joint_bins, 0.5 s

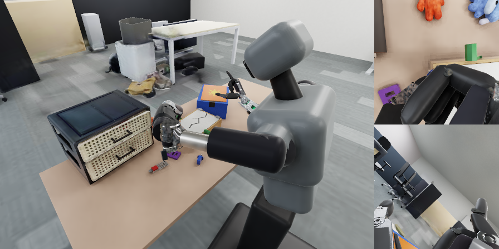R joints -15 -18 -10 -114 25 -8 -23, 392 -279 241, 88 32 35, -4 -69 73, 104, tips 23 -34 158, 11 101 145, -2 34 79, -16 33 80, -26 24 71. L joints -94 29 -76 -57 -38 -32 -11, 482 13 95, 29 -20 -94, -12 -98 17, 13, tips -24 31 159, -10 53 146, 2 34 81, 17 33 81, 27 23 72. Camera -56 613 679, 49 -64 -59, -80 -61 0

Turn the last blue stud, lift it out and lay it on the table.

128 128 128 128 128 128 128 255 128 128 128 128 128 128 128 128 128 128 128 128 128 128 128 126 126 128 133 128 125 129 0 128 128 128 128 128 128 128 128 128 128 128 128 128 128 128
